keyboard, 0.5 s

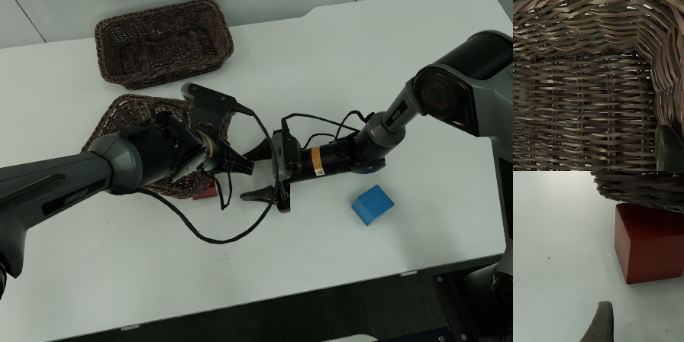R -18 645 287, -91 40 -3, -3 0 100, 75. L -72 565 296, 11 90 42, 94 4 -33, 13. Camera 689, 0 91 42, 100 0 0

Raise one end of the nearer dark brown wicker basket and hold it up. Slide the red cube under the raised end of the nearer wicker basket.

L> x13
